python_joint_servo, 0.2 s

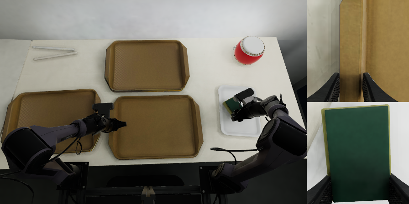R joints -40 105 -51 23 37 -78, 293 -431 61, 21 11 -97, 47 -88 0, 57. L joints -40 92 -30 19 19 -59, 216 166 38, 25 -7 -97, 7 -99 9, 27. Camera -12 -13 942, 36 -1 -93, 3 -100 2
right.servo_j([-0.695, 1.834, -0.882, 0.405, 0.649, -1.357])
right.gripper.move(0.057)
left.servo_j([-0.695, 1.604, -0.520, 0.339, 0.325, -1.032])
left.gripper.move(0.027)

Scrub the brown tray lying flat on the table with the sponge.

right.servo_j([-0.571, 1.770, -0.831, 0.400, 0.655, -1.331])
right.gripper.move(0.016)
left.gripper.move(0.000)
